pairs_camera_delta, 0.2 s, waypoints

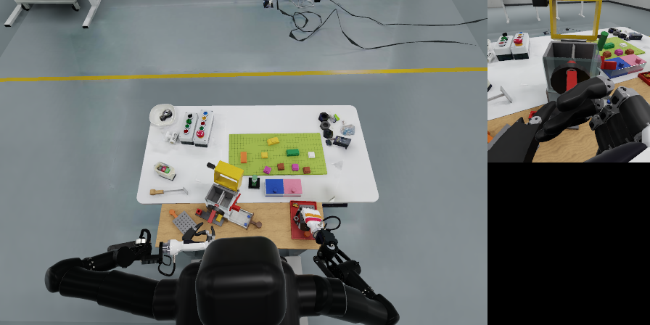R 244 262 1179, -70 17 69, 13 -92 36, 21, tips -71 113 181, -80 165 200, -69 120 145, -87 120 134, -108 124 126. L -147 251 1007, 32 -57 76, 94 31 -16, 33, tips -1 138 171, 4 196 183, 17 143 132, 32 153 122, 53 161 116. Camera 1193, 0 -45 -89

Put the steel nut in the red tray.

R: position x=+0 y=+2 z=+5 rotation rx=+0.2 ry=+0.0 rz=+0.0 grip=-18 | L: rotation rx=+0.0 ry=+0.0 rz=+0.1 grip=+3 thumb thumb_x=+0 thumb_y=+1 thumb_z=+0 index index_x=+0 index_y=-1 index_z=+0 ring ring_x=+0 ring_y=+0 ring_z=+0
